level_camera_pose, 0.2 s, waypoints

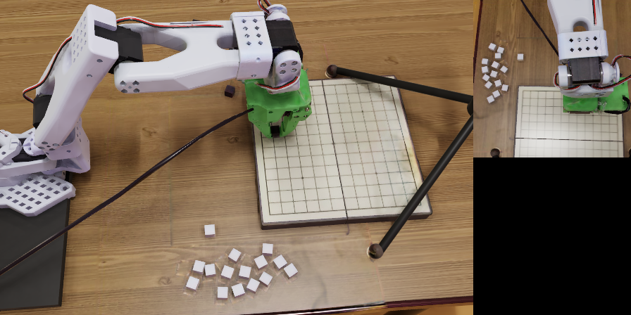R 54 494 289, 5 100 1, -100 5 -7, 9. Camera 526, 0 89 46, 100 0 0
R514623322505600501400505493009

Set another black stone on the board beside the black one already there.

R514624322505600501400505493000
